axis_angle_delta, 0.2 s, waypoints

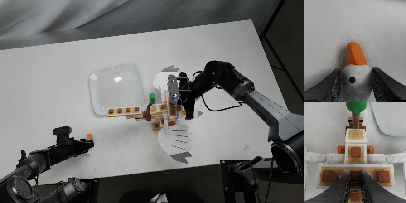R 255 -84 175, 2 52 -85, 100 -3 0, 13. L 186 279 27, 38 -36 -85, -4 -93 38, 35. Camera -20 -13 840, 40 1 -92, -11 -99 -6

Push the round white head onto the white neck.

right gripper: 3.0
left position: 0.5 0.7 0.0; rotation: 0.50 -0.29 0.81 1.7; gripper: 4.9
